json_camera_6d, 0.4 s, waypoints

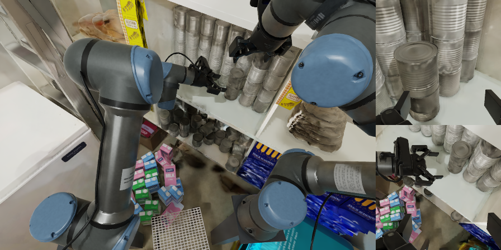R 186 -197 566, -3 12 99, 100 -4 4, 88. L 170 -200 905, 90 7 43, 20 81 -55, 88. Camera 767, 4 -57 -82
{"right": {"position": [0.186, -0.197, 0.566], "rotation": [-0.039, -0.993, 0.114, 0.999, -0.035, 0.036], "gripper": 0.088}, "left": {"position": [0.170, -0.200, 0.905], "rotation": [0.393, -0.579, -0.714, 0.199, 0.812, -0.549], "gripper": 0.088}}

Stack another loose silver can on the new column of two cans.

{"right": {"position": [0.186, -0.197, 0.566], "rotation": [-0.039, -0.993, 0.114, 0.999, -0.035, 0.036], "gripper": 0.088}, "left": {"position": [0.056, -0.045, 0.948], "rotation": [0.349, -0.591, -0.727, 0.210, 0.806, -0.554], "gripper": 0.088}}
